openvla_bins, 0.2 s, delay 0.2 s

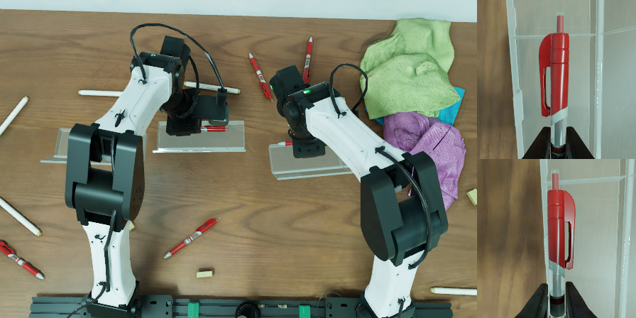R 162 -41 926, 23 18 96, 6 98 -20, 11. L -96 -73 939, 27 35 90, -2 93 -36, 11. Camera 930, 2 -32 -95

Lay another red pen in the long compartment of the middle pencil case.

128 129 128 127 128 127 0 128 128 128 128 128 127 0
